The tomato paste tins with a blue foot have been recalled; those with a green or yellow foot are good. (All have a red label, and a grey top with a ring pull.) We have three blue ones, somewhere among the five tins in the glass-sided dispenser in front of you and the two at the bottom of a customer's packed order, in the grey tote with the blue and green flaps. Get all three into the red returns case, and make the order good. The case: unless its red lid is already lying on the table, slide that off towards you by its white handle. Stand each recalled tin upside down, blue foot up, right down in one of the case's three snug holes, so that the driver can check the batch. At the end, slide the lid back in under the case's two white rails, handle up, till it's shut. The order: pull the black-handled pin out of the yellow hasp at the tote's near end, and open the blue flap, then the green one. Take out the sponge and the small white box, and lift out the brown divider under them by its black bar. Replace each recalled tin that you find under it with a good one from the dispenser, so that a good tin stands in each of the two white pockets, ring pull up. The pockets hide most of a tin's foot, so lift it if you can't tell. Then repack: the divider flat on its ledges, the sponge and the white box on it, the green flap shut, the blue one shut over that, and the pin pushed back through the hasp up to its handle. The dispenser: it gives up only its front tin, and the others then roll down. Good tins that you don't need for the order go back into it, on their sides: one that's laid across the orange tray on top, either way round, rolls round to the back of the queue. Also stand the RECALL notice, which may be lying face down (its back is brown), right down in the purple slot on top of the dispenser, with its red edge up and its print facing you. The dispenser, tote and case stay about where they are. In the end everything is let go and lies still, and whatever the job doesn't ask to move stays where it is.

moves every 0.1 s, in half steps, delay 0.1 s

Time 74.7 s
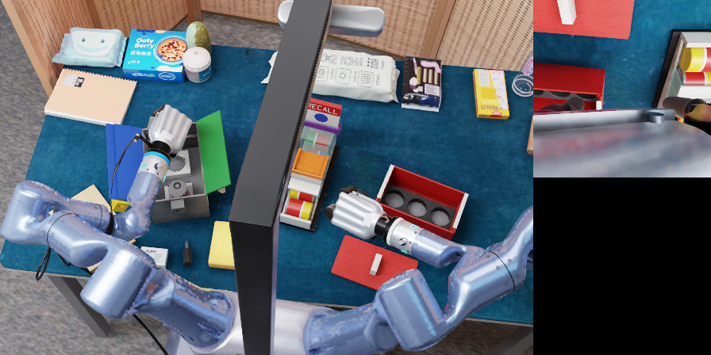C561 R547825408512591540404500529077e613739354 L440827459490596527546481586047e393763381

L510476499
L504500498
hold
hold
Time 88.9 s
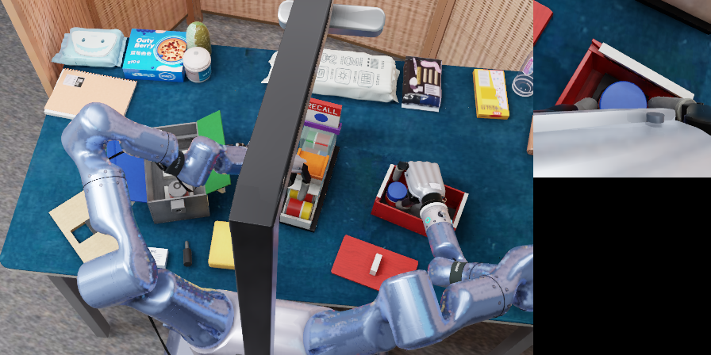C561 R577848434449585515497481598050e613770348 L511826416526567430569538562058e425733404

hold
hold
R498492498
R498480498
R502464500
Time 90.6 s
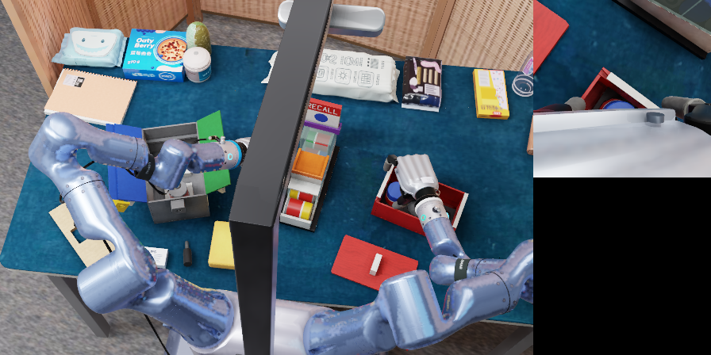C561 R571838432458590514481477595075e615762348 L497822423533573440564529571058e410733397

R477490493507488489500 L458484517507492495500
R473484491508482485500 L484492504
R458478487511474478500 L500496498
R448476486513470474500
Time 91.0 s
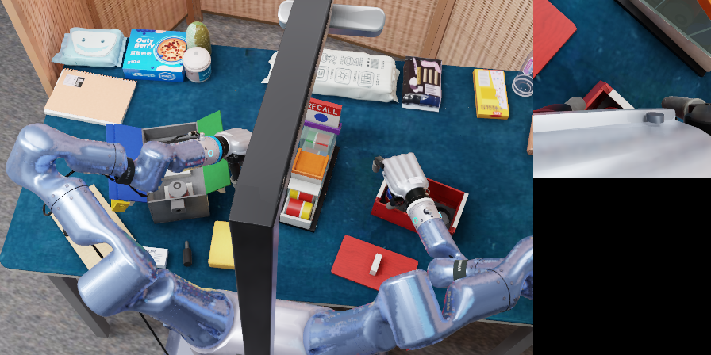C561 R565836430467593514466474591075e615761349 L490819426538574445561525575058e403733392

R448480484513472476500
R445484481511472476500
R443490479511470474500
R441494477513470476500
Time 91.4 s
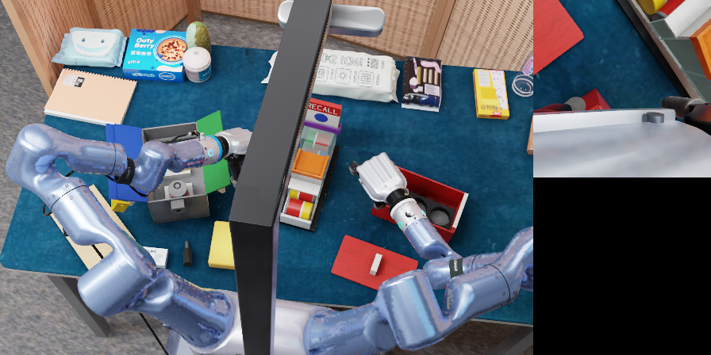C561 R554832427481597517444475579075e614758352 L490819426538574445562525575058e403733392

R441500475513470476500
R434506474511470476500
R432510472511470476500
R430514470511470476500
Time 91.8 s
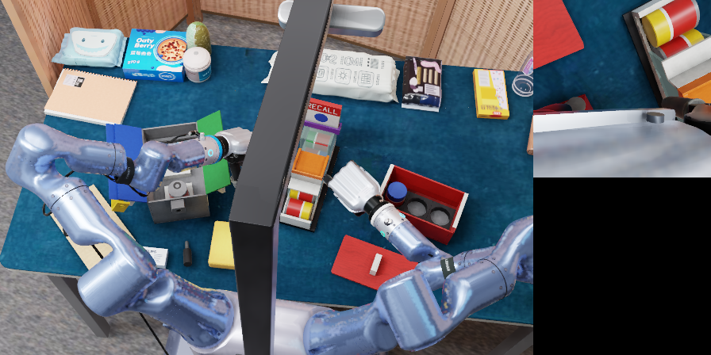C561 R542832422495597524425480563075e612759356 L490819426538574445562524575058e403733392

R430516470511472476500
R455510479506482487500
R461510481503484490500
R460512483508482485500
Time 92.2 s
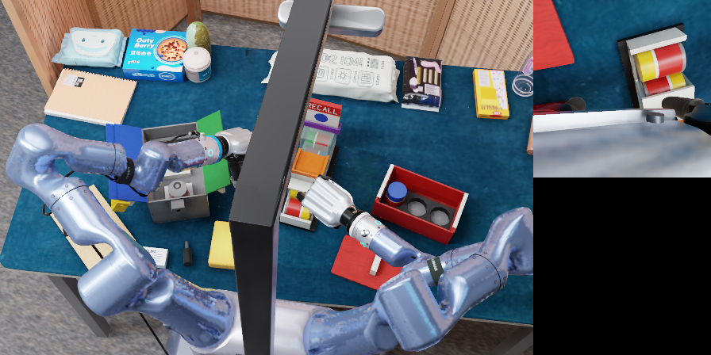C561 R531835417504595531413488548075e609761361 L490819426538574445562524575058e403733392

R453512480506482485500
R474508487501490492500
R481504490501492496500
R481506490503492494500
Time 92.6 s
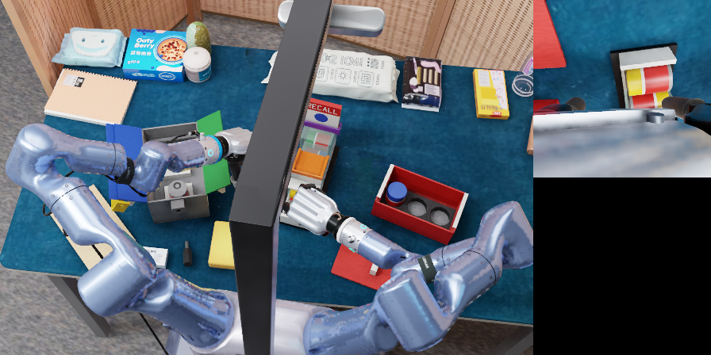C561 R524836414508593535408493539075e606763365 L490819426538574445562524575058e403733392

R476506489503490492500
R481504490501492494500
R485504494501494496500
R487504494501494496500
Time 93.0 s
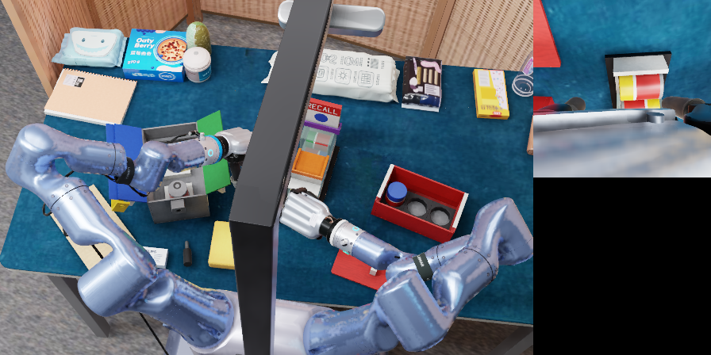C561 R521837413511592538406497533075e604763367 L490819426538574445562524575058e403733392

R485504494503494496500
R485504494503494496500
R489504493
R496502497
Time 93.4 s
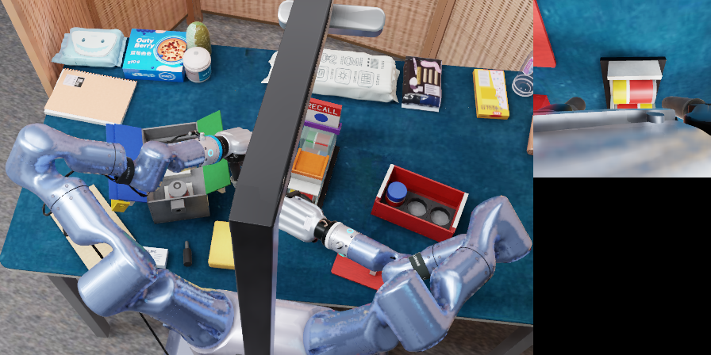C561 R518838412512591540405499530075e603764368 L490819426538574445562524575058e403733392

hold
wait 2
R497506527
R498514553
R499520561
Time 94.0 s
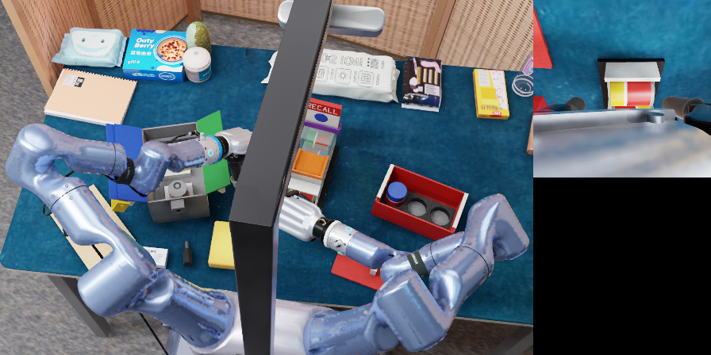C561 R518839415512591539405499530075e601764369 L490819426538574445562524575058e403733392

R498528549
R497538529
R498544514
R498540502
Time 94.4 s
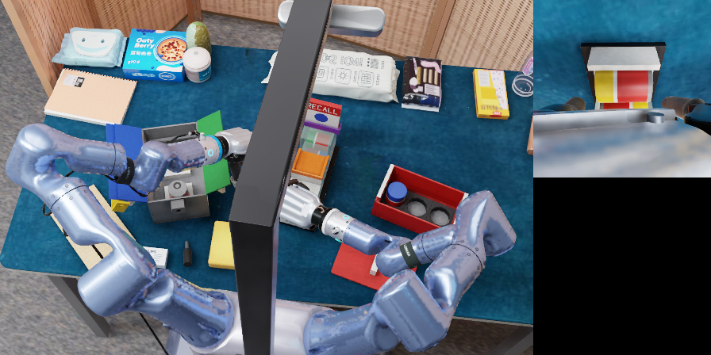C561 R517846423512591540404499530075e597767372 L490819426538574445562524575058e403733392

R502530502
R502516502500500498460
R502506500500500498460
R500500500500500500473
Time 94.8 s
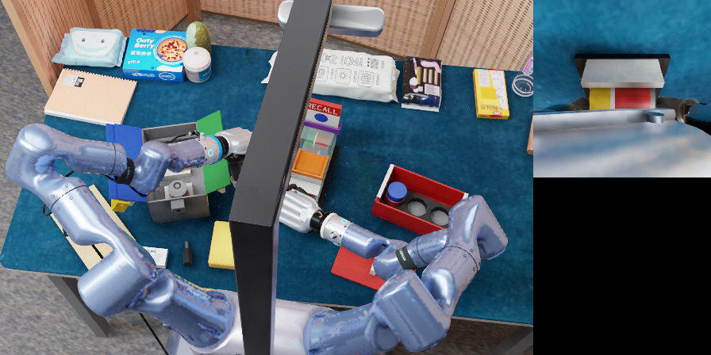C561 R517851423512591540404500529060e595771372 L490819426538574445562524575058e403733392

R500500500500500500476
R500500500500500500476
R500500500500500500476
R500476500
R500454500
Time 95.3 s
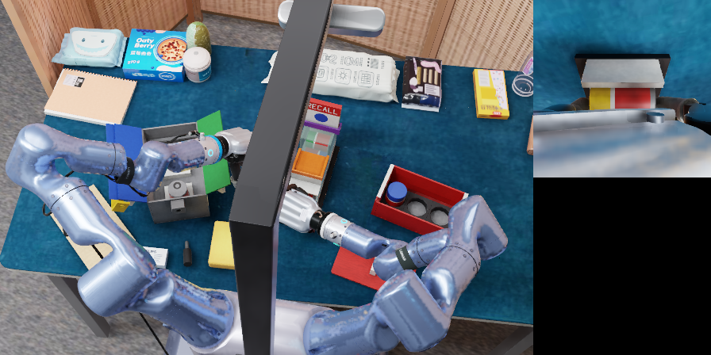C561 R517850423513591540404500529059e596770372 L490819426538574445562524575059e403733392

R498432502
R500426504
R501452506
R500484502
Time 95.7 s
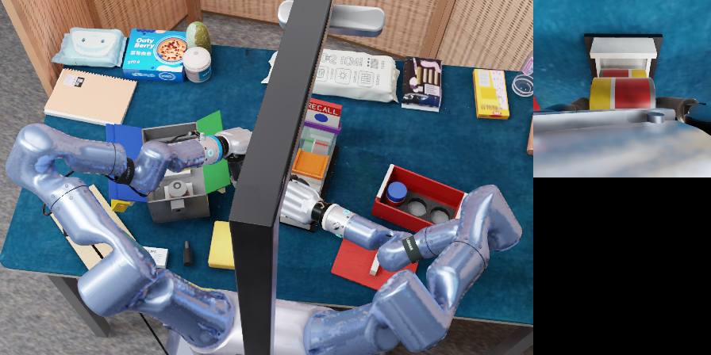C561 R517839423512591540404500529059e599762373 L490819426538574445562524575059e403733392

hold
hold
hold
hold
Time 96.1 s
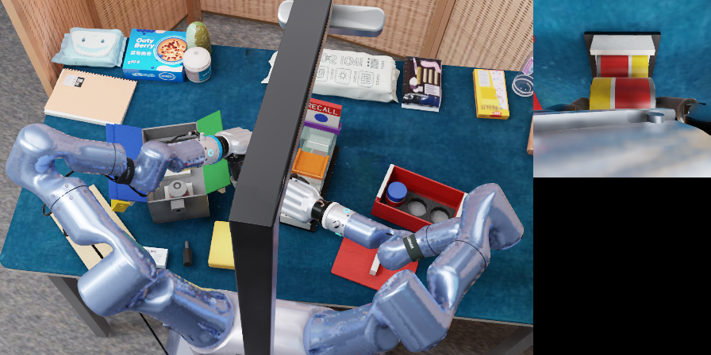C561 R517838423512591540404500529059e599761372 L490819426538574445562524575059e402734392

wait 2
R501486506499502512490 L513484521505496489507
R501474508497504523490 L527466541507494479507
R503472512500504520490 L525466543507494479506
R501468512499504524490 L531464541509494475500
R501462512498504531490 L541460539510492469500
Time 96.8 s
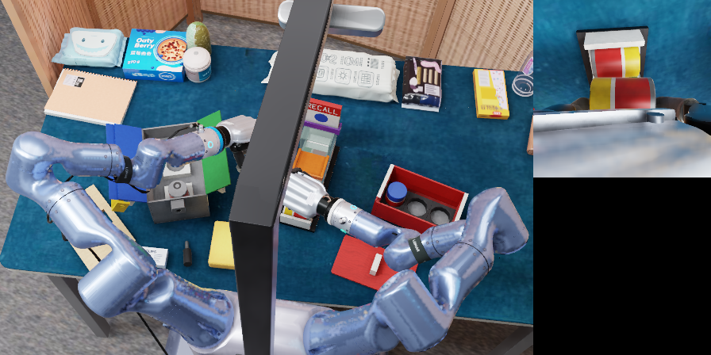C561 R517833424500593538406487531059e601761370 L495813433549571450562513578062e400741391

R506458515500506532490 L546458533512492464500
R504460514498506532490 L546462527512490464500
R503460512498506532490 L524478515506492479500
R501460512498506534490 L505492509501496494500
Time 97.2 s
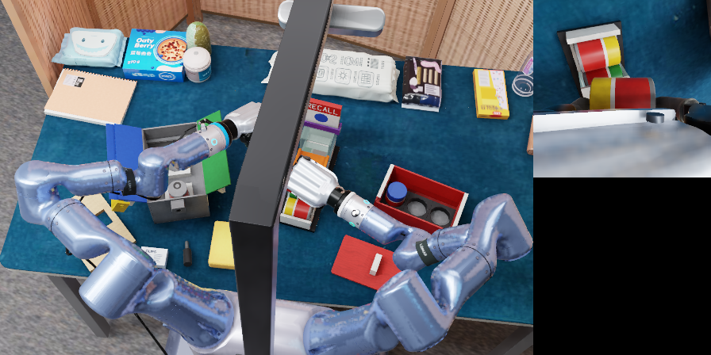C561 R518825427480591536413467536059e603763368 L504806438566562457559493580062e397758388

R501462512498506532490 L499500504
R501468510499504526490
R501474508498502520490
R500484504499502512490
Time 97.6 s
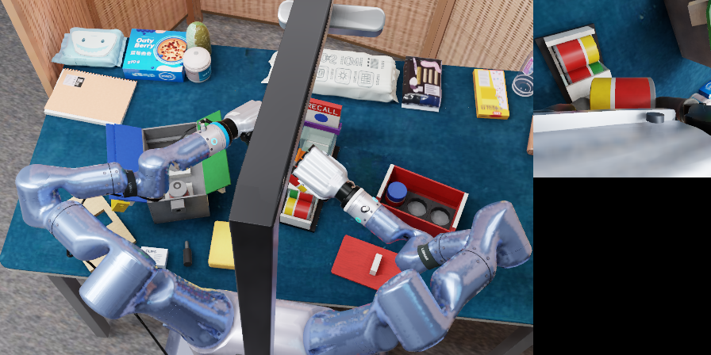C561 R518818428462586535422450539059e603766366 L504805438567561458558492581062e397760387

R500486504499502510490
R500488504497502512490
R501486506499502512490
R500486504499502512490
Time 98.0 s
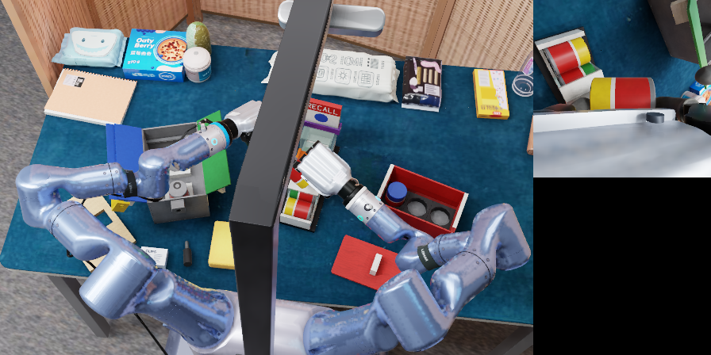C561 R518816429456583534427445540059e603768366 L505805438567561458558492581062e397760387

R500484504499502512490
R501486506499504512490
R500492504499502506490
hold
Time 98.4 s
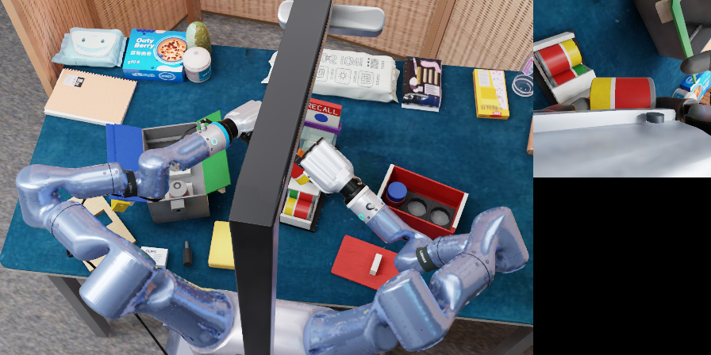C561 R518813430451580535432440541059e603769365 L505805438567561458558492581062e397760387

hold
hold
hold
L511512493
L522522485500500498500
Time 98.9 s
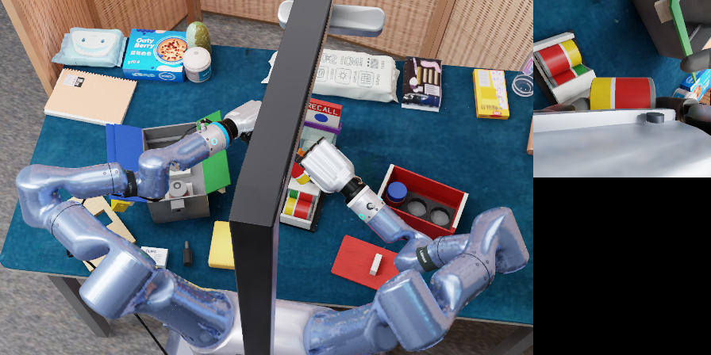C561 R518813430450580534432440542059e603769365 L505806438567561459558491581062e397761387

L526526481
L518518484
L515514488
L515512488
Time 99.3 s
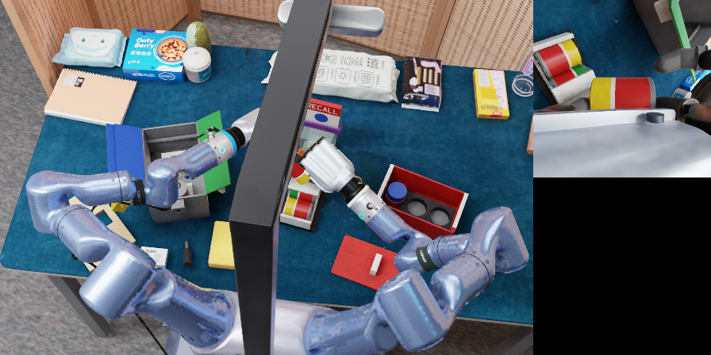C561 R518813430450580534432440542059e603769365 L509810436568561459557491581062e399766388

L513510488
L511508491
L513508490
L513508488
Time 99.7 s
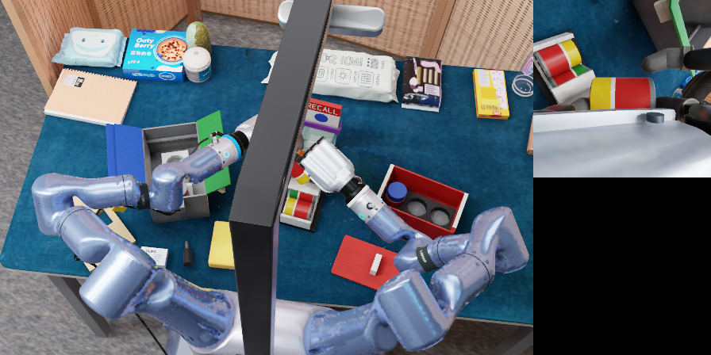C561 R518813430450580534432440542059e603769365 L511812435568560459557491581062e401769388

L511508491
L509506493
L505502493500502500460
L502502498500500500460
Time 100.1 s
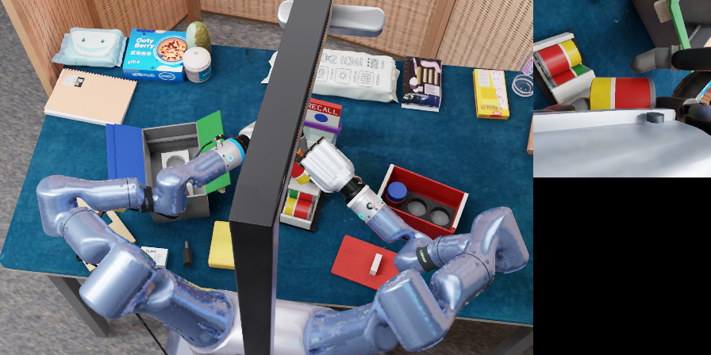C561 R518813430450580534432440542059e603769365 L512813434568560458558491581055e402771388

L500500498500500500477
L500500498500500500480
L500500498500500500480
L500500498500500500480
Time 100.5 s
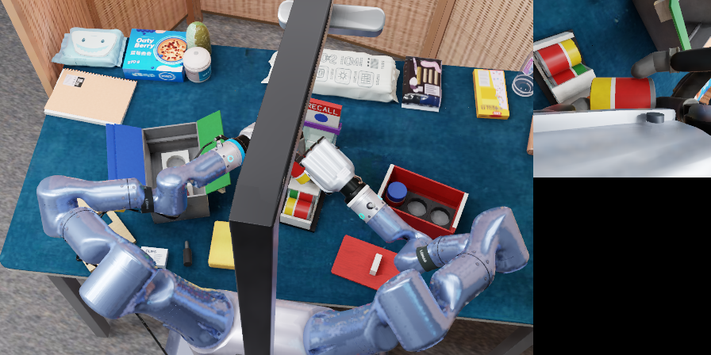C561 R518813430450580534432440542059e603769365 L512813433568560458557491581045e402771388

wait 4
R500500500500500500524
R500500500500500500524
R500500500500500500518
R500502500500500500505
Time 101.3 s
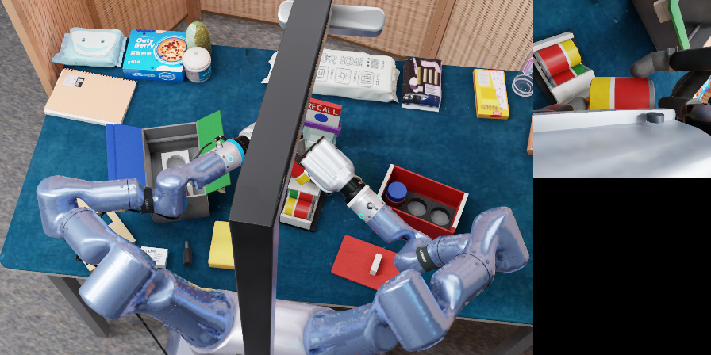C561 R518813430450580534432440542070e603769365 L512813433568560458557491581045e402771388

hold
hold
hold
R513482492
R526462485
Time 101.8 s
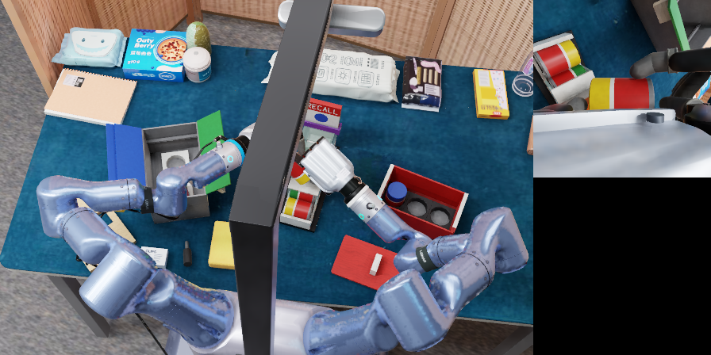C561 R518812429450579534432439542071e604768365 L512813433568560458557491581046e402771388

R530462484 L473494509507500507490
R525468487 L446488519512498517490
R523470487 L430486523515496520490
R515484492 L432486520514496518490
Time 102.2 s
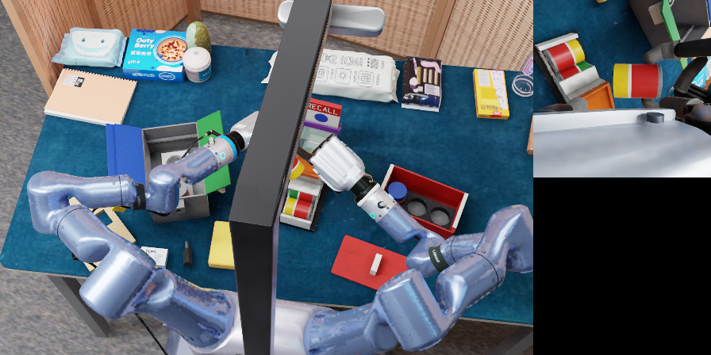C561 R523805426450579534432439542071e608762362 L505811436564567463557491581046e399765387

R506496497 L432488518514496518490
L432490520515496520490
L432492520513496521490
L432496522513496523490
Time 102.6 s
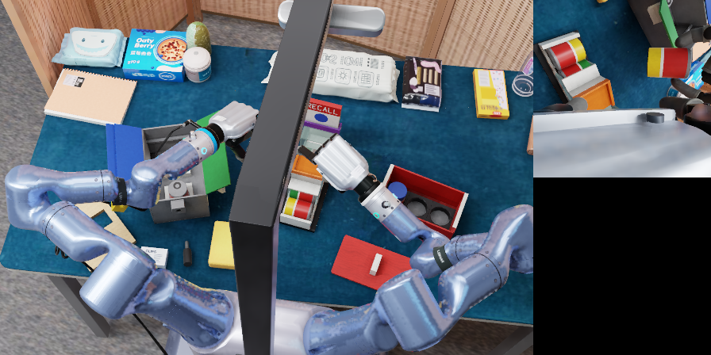C561 R524803426450579534432439542071e609760361 L491809440555579472556490582046e393754384

L434498522513496521490
L434502522513496521490
L430508525511496523490
L434508524511496521490
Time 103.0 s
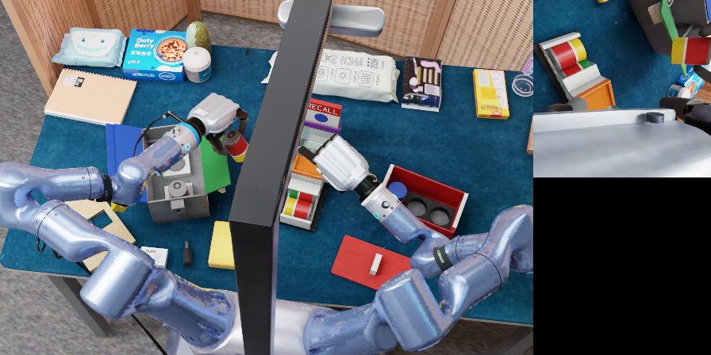C561 R524803426450579534432439542071e609760361 L478808445543588481556491583046e390746381

L433512526511498521490
L431518527511496523490
L431520527509496523490
L431520527509496523490
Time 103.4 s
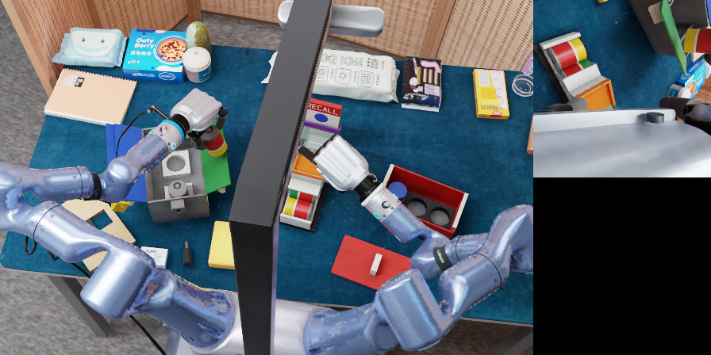C561 R524803426450579534432439542071e609760361 L465811449529595488556493583046e388742378

L429524531509496523490
L431526529509496523490
L431530529509496523490
L435536526509496521490
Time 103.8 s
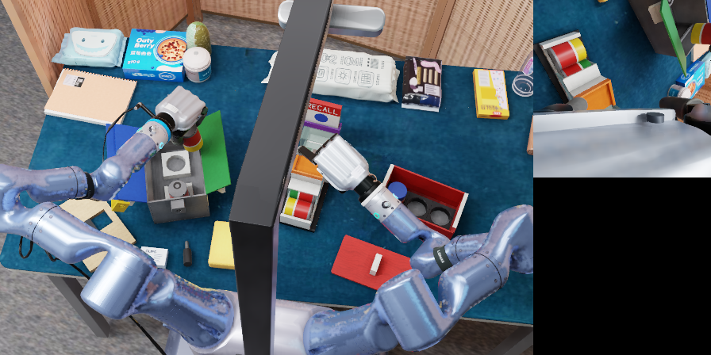C561 R524803426450580534432439542071e609760361 L453815455513599495555497583046e387742377

L446532521506494517490
L458544517504496514490
L468558516505498511490
L477544507501498506490
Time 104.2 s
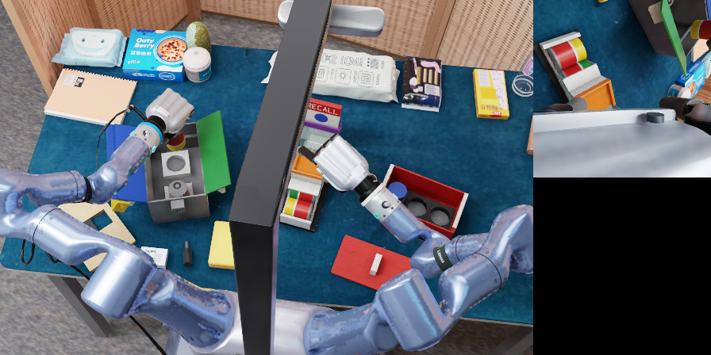C561 R524803426450580534432439542071e609760361 L444823459502600500554499584046e387746377

L484542502
L493546505
L496554500
L492530503
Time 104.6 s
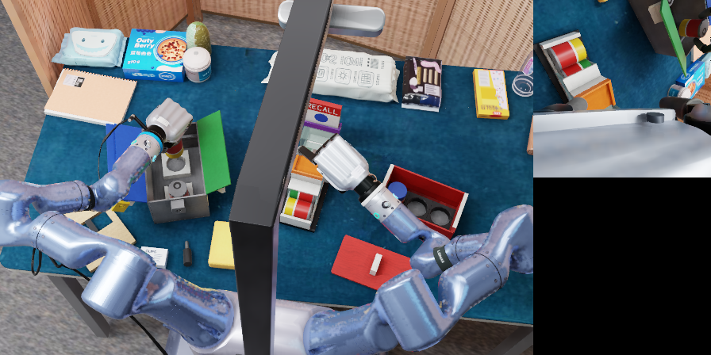C561 R524803426450580534432439542071e609760361 L442833459501600500554500584046e387755376

L492524503
L494524503
L496528500
L494522501
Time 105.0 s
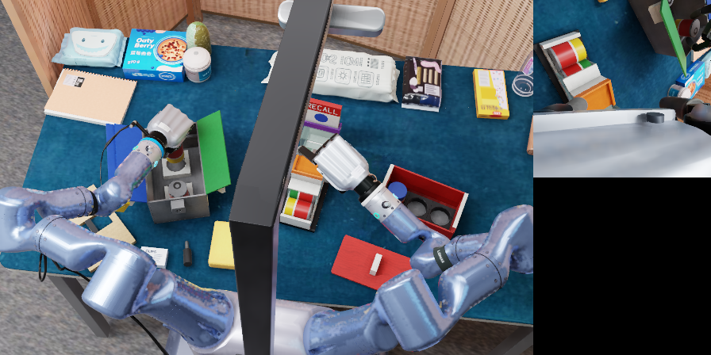C561 R524803426450580534432439542071e609760361 L442838459501600500554500584046e388760376

L494518501
L496516502
L496516502
L496516500
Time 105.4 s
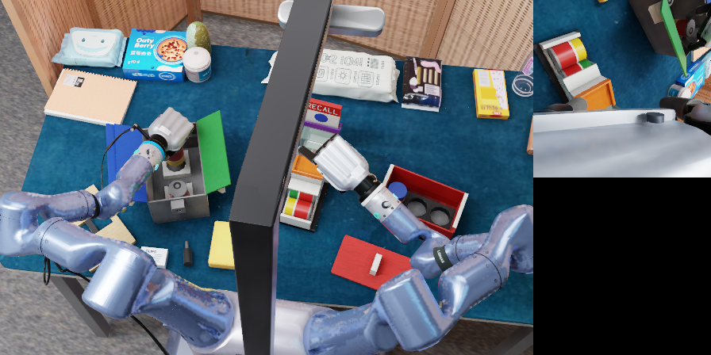C561 R524803426450580534432439542071e609760361 L442841459501600500554500584046e389763375

L494514501
L496510500
L496504500
L496502500
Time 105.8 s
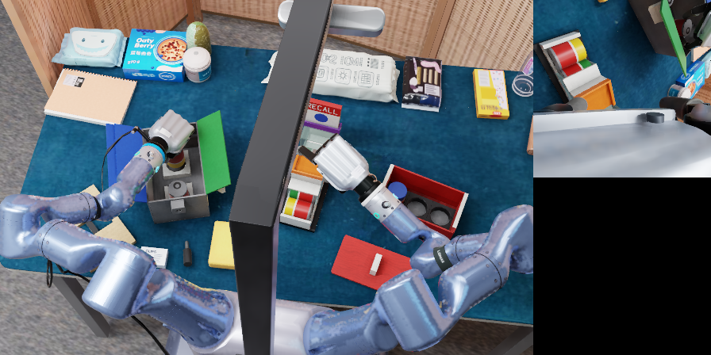C561 R524803426450580534432439542071e609760361 L442843459501600500554500584046e389765375

L496500502
hold
L496502500
L496500500
L496500502
L496500502
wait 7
L500508500
L500516500502500502490
L502514498
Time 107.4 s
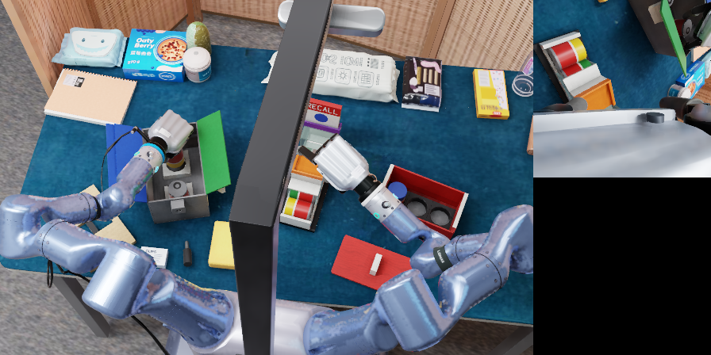C561 R524803426450580534432439542071e609760361 L441844459500600500554500584046e389766375

L500512498
L498512500
L500516498
L500516498
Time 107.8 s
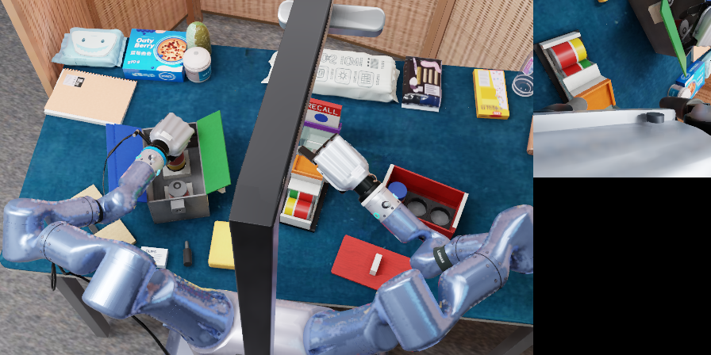C561 R524803426450580534432439542071e609760361 L442846459500600501554499584046e390768375

L500516498
L500516496
L497514494
L500506496
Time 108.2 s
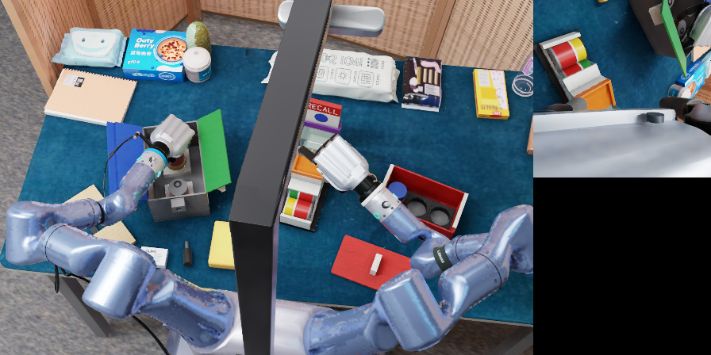C561 R524803426450580534432439542071e609760361 L442848460500600502554499584046e391770374

L500504496
L500504496
L500504496
L500504496
L500504496
L500504496
L500504496
L502504498
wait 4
L502500498500500498518
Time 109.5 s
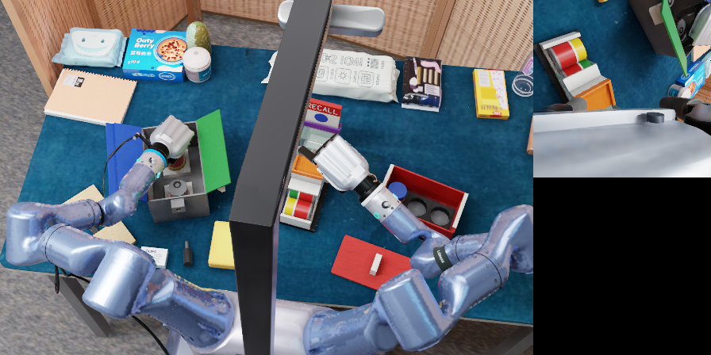C561 R524803426450580534432439542071e609760361 L441849459500600501553499584046e391770374

L502500498500500498518
L500500500500500500513
L500498502500500500505
hold
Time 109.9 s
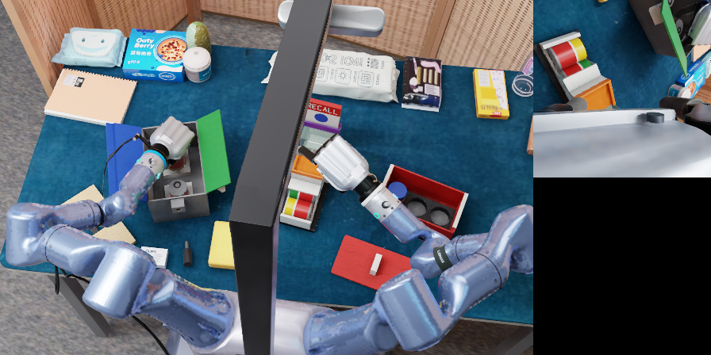C561 R524803426450580534432439542071e609760361 L441849459500600500554500584051e391771374

L500496502
L499496504
L500482504
L500468504
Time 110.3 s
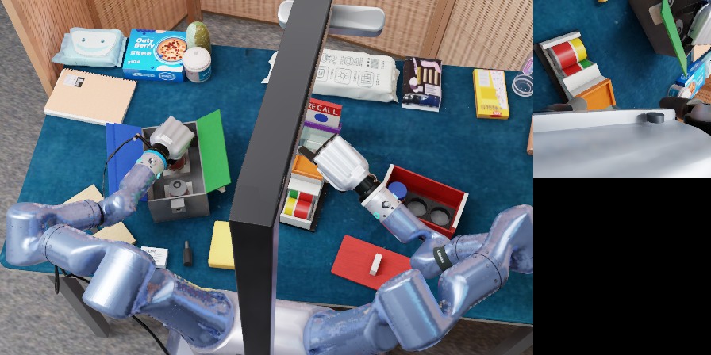C561 R524803426450580534432439542071e609760361 L441849459500600500553500585052e390770374

L502452504
L504444501
L504432501
L506426501
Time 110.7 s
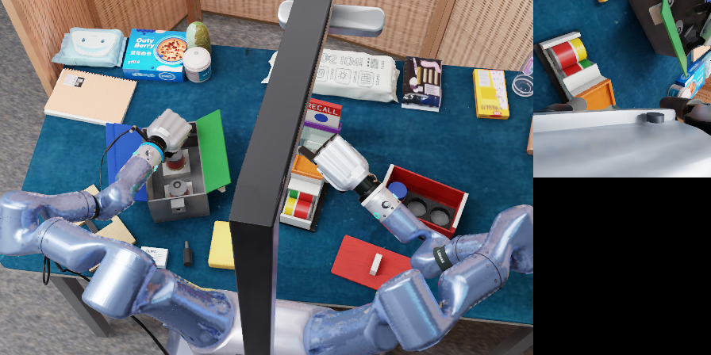C561 R524803426450580534432439542071e609760361 L441840459500600500553500585052e389762376

L506452501
L508482501
L504496500
L502496502
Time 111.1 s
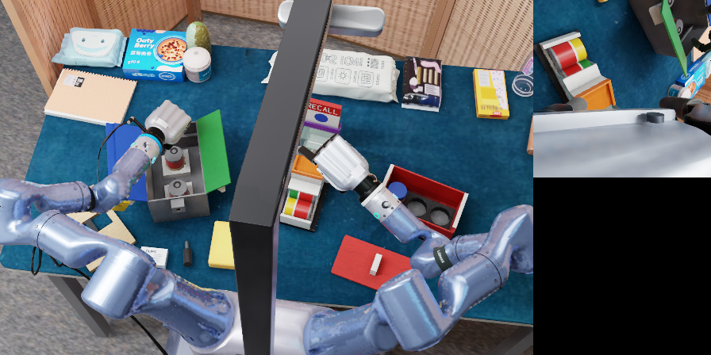C561 R524803426450580534432439542071e609760361 L441833459500600500553500585052e388755377

L502496502
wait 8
L500492504515504506507
L503486506528508511507
L504490500527512507505
L502490498525516507500
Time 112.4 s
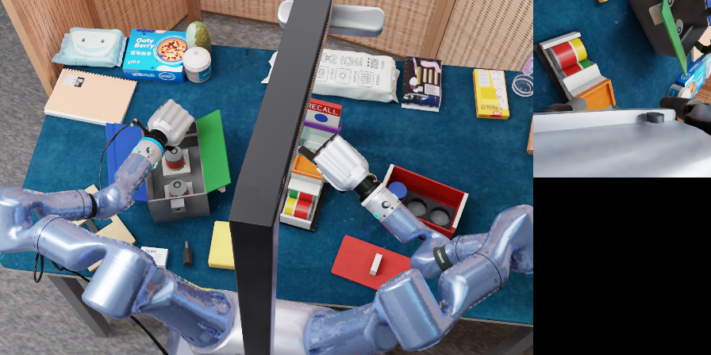C561 R524803426450580534432439542071e609760361 L443830460496599513558491581055e387759374

L496494497521520506500
L497494492519524504500
L493498491515526504500
L494502487511530505500
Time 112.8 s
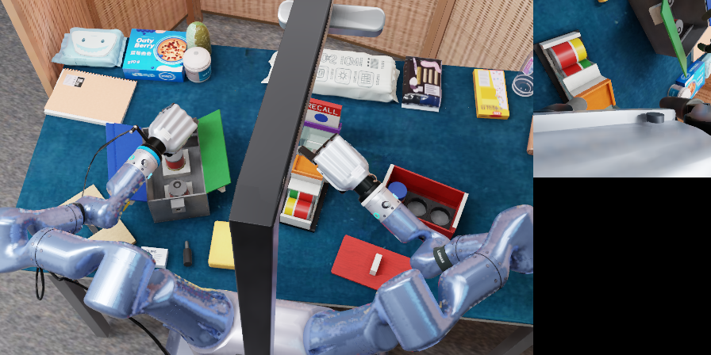C561 R524803426450580534432439542071e609760361 L445827459499596529571480568055e385763369

L492502485507532505500
L496502482505534505500
L495504478499534506500
L495506474495534507500
